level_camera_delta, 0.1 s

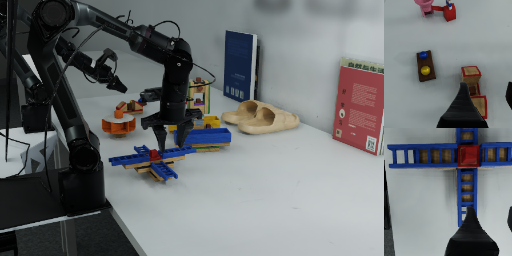R -46 348 964, -6 96 26, 91 -6 42, 40. L -253 344 1557, 68 60 43, 48 9 -88, 47. Camera 451, 0 30 95, 100 -1 0

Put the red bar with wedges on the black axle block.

R500500500500500500499 L494525501488494502502
